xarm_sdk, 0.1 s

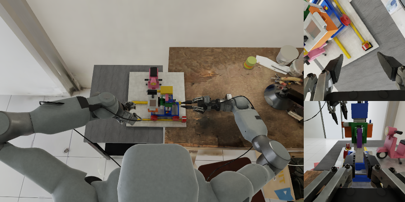R 463 -141 116, 2 100 -5, 100 -2 -1, 19. L 386 125 175, 26 -19 -94, -78 53 -33, 65. Camera -7 4 1229, 40 2 -91, 1 -100 -1
right.set_servo_cartesian([462.8, -141.3, 116.3, -166.8, -87.2, 75.6])
right.set_gripper_position(161)
left.set_servo_cartesian([386.5, 124.9, 175.2, -160.9, -0.5, -124.6])
left.set_gripper_position(548)

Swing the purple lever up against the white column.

right.set_servo_cartesian([464.0, -148.8, 119.3, -173.3, -87.4, 82.0])
right.set_gripper_position(162)
left.set_gripper_position(554)
